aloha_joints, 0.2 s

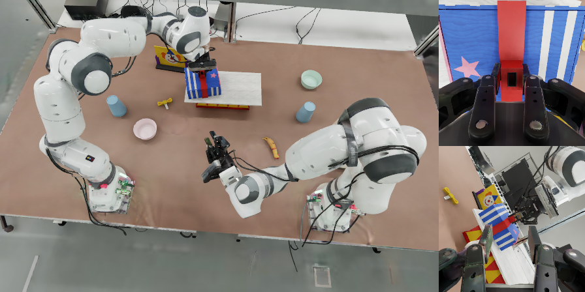R joints 82 11 17 -138 -110 97 92, 146 52 279, 86 51 -1, 26 -43 86, 40. L joints -21 23 -21 -100 10 123 123, 521 131 209, 1 -1 -100, -24 97 -1, 24. Camera -292 -4 1190, 40 2 -92, 8 -100 2
[-0.365, 0.403, -0.359, -1.737, 0.167, 2.139, 2.146, 0.29, 1.428, 0.199, 0.302, -2.413, -1.928, 1.687, 1.610, 0.47]

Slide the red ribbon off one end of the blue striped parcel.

[-0.363, 0.374, -0.367, -1.705, 0.151, 2.077, 2.153, 0.00, 1.412, 0.210, 0.288, -2.396, -1.933, 1.677, 1.511, 0.94]
